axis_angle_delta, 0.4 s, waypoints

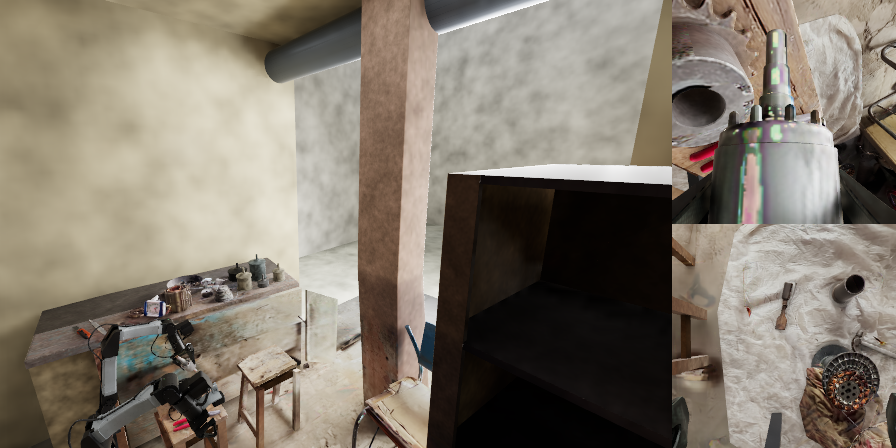R 276 -354 310, 46 2 -89, 1 -100 -1, 98. L 365 227 185, 22 -46 -86, 86 -32 39, 54. Camera -1 -1384 1274, 64 74 -22, 76 -66 0

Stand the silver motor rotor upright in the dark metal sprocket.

right position: 0.0 0.0 0.0
left position: -2.5 -1.2 0.3; rotation: -0.60 0.61 0.52 21.9; gripper: 1.3
